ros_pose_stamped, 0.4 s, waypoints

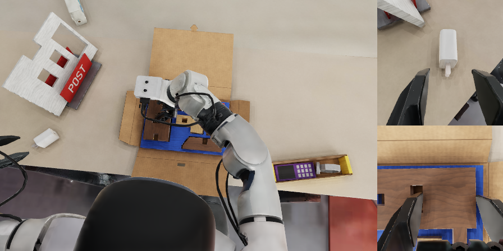R 311 99 33, -6 44 -90, 99 10 -1, 55. L 141 400 63, 57 -50 -65, -66 -75 0, 42. Camera 83 -21 684, 29 6 -96, 19 -98 0
right_pose: {position: {x: 0.3108, y: 0.0991, z: 0.0325}, orientation: {x: -0.653, y: -0.723, z: -0.147, w: 0.172}}
right_gripper: {position: 0.0551}
left_pose: {position: {x: 0.1405, y: 0.3996, z: 0.0626}, orientation: {x: 0.850, y: -0.317, z: 0.393, w: 0.149}}
left_gripper: {position: 0.0425}

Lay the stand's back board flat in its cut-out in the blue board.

right_pose: {position: {x: 0.3142, y: 0.0972, z: 0.0309}, orientation: {x: -0.657, y: -0.718, z: -0.147, w: 0.176}}
right_gripper: {position: 0.0322}
left_pose: {position: {x: 0.1404, y: 0.3995, z: 0.0625}, orientation: {x: 0.850, y: -0.317, z: 0.393, w: 0.150}}
left_gripper: {position: 0.0417}
